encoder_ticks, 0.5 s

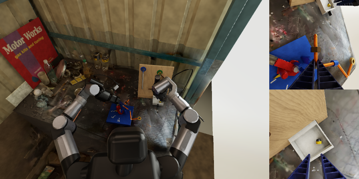R joints -94 -61 66 -68 -82 86 -15, 543 -289 79, 32 -14 -94, -69 -72 -12, 23. L joints -90 51 -58 -65 125 72 91, 479 4 135, 4 -73 -68, -56 -58 59, 7. Camera -115 -40 1040, 63 -4 -78, -6 -100 0
979,1359,2797,1278,1116,3027,1882,23,1022,2634,1383,1308,3465,2868,3083,7

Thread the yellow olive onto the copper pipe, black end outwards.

988,1357,2804,1288,1126,3016,1871,22,1022,2634,1383,1308,3465,2868,3083,0
